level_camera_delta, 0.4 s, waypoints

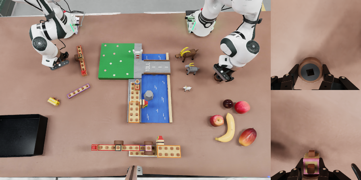R -541 1017 586, -14 96 26, -88 0 -48, 32. L 557 1031 453, 0 100 -1, -54 1 84, 52. Camera 1047, -2 94 33, 100 2 0

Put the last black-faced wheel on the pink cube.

R501498501500501500468 L500500502501500500459
